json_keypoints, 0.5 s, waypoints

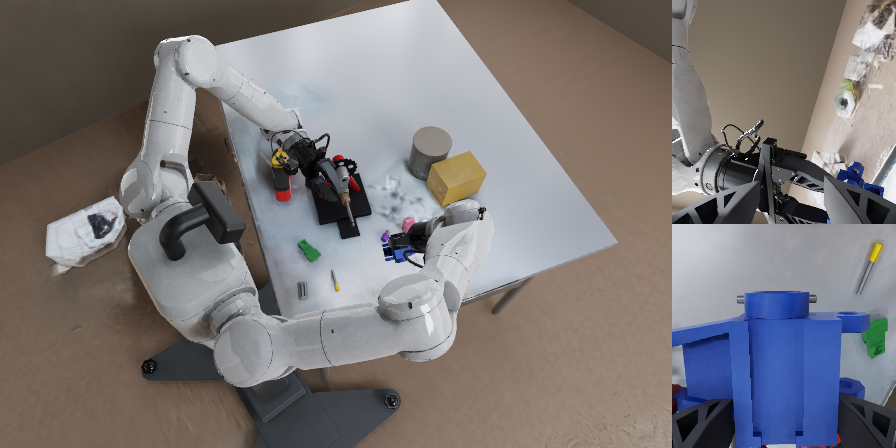R 453 -103 183, -17 51 -84, -92 22 32, 47. L 362 59 281, -2 -99 -11, -28 11 -95, 42. Camera -6 -449 1199, 30 41 -86, 81 -59 0
{"right": {"points": [473.7, -164.6, 284.1, 483.8, -110.6, 172.3, 422.4, -95.8, 193.8]}, "left": {"points": [365.0, 178.5, 293.4, 353.2, 62.6, 250.9, 370.8, 55.9, 310.4]}}

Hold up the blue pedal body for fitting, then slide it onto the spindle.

{"right": {"points": [457.5, -187.6, 331.4, 439.6, -84.2, 272.1, 422.4, -82.3, 284.4]}, "left": {"points": [361.7, 133.3, 273.9, 362.7, 9.4, 267.7, 401.9, 23.3, 314.9]}}
